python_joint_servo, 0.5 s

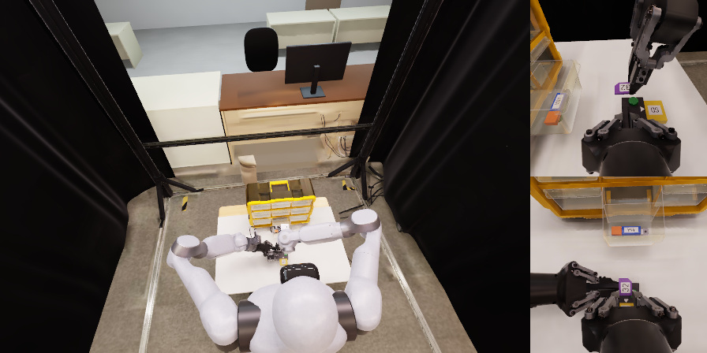R joints 21 63 -81 109 152 0 64, 398 -34 108, 21 0 -98, -1 -100 -1, 23. L joints -15 -53 97 -84 -57 -11 22, 408 -16 47, -2 -77 -64, -100 2 0, 13. Camera -80 74 1383, 63 -3 -78, -9 -100 -3
right.servo_j([0.373, 1.092, -1.415, 1.894, 2.652, 0.004, 1.124])
right.gripper.move(0.023)
left.servo_j([-0.256, -0.928, 1.698, -1.459, -0.988, -0.193, 0.384])
left.gripper.move(0.013)

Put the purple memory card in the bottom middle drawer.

right.servo_j([0.366, 1.122, -1.279, 1.663, 2.705, -0.244, 1.158])
right.gripper.move(0.017)
left.gripper.move(0.002)
